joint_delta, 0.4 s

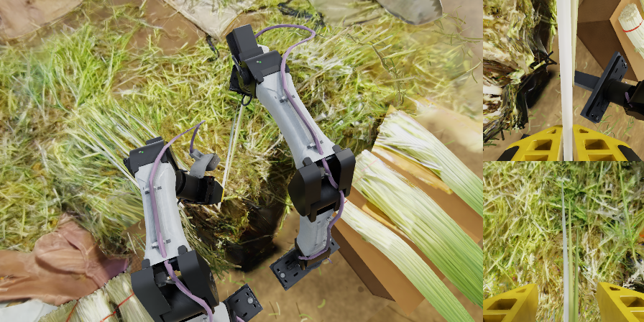R joints -11 114 113 -58 9 33, 479 -264 402, 46 -26 -85, -69 -71 -16, 42. L joints -15 112 95 -93 36 37, 267 -24 344, -40 -50 -77, -56 -52 64, 6. Camera 112 10 998, 29 -20 -94, -57 -82 0

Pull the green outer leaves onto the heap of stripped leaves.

R492548422634505501499 L500500500500500500496
